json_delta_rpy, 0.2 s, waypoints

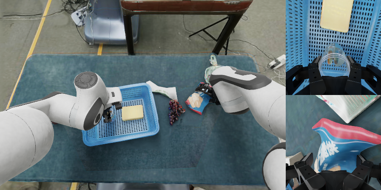R 606 -315 38, 27 39 -88, -42 -78 -47, 85. L 476 164 85, 0 0 -100, -95 -30 0, 49. Camera 234 -24 853, 41 3 -91, 4 -100 -1

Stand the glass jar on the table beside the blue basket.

{"right": {"position": {"x": 8.6, "y": 10.8, "z": -6.4}, "rotation": {"roll": -7.1, "pitch": 4.7, "yaw": -0.8}}, "left": {"position": {"x": -1.7, "y": 2.1, "z": 38.3}, "rotation": {"roll": -0.1, "pitch": 0.1, "yaw": 0.0}, "grip": 0.11}}
